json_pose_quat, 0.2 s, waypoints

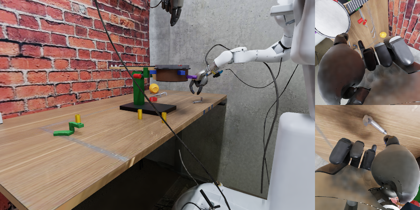R 424 -276 69, 0 0 -100, -88 47 0, 30, tips -66 -143 229, -61 -180 228, -30 -140 134, -6 -137 139, 10 -146 127. L 461 6 441, 32 16 -93, 42 -91 -1, 33, tips -60 149 218, -59 192 219, -28 153 120, -7 157 116, 12 161 110. Camera 28 820 242, 52 -83 -22, -85 -53 0
{"right": {"position": [0.424, -0.276, 0.069], "rotation": [0.001, -0.516, 0.857, 0.000], "gripper": 0.030, "thumb": [-0.066, -0.143, 0.229], "index": [-0.061, -0.180, 0.228], "middle": [-0.030, -0.140, 0.134], "ring": [-0.006, -0.137, 0.139], "little": [0.010, -0.146, 0.127]}, "left": {"position": [0.461, 0.006, 0.441], "rotation": [0.045, -0.960, -0.213, -0.176], "gripper": 0.033, "thumb": [-0.060, 0.149, 0.218], "index": [-0.059, 0.192, 0.219], "middle": [-0.028, 0.153, 0.120], "ring": [-0.007, 0.157, 0.116], "little": [0.012, 0.161, 0.110]}}

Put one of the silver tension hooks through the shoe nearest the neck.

{"right": {"position": [0.423, -0.276, 0.066], "rotation": [0.001, -0.517, 0.856, -0.001], "gripper": 0.032, "thumb": [-0.065, -0.143, 0.229]}, "left": {"gripper": 0.035, "thumb": [-0.060, 0.150, 0.218]}}
